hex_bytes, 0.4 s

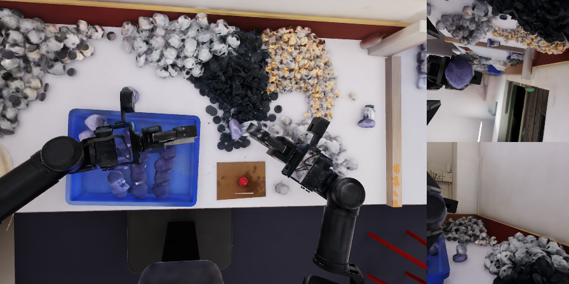R 172 632 17, -84 6 54, 8 100 2, 41. L 26 630 4, 99 6 15, 4 -99 16, 71. Camera 854, 12 99 -2, 99 -12 0

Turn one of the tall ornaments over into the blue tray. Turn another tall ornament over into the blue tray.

7B47E489B85E81085BB7A7F481D85C78A7FD7F7549
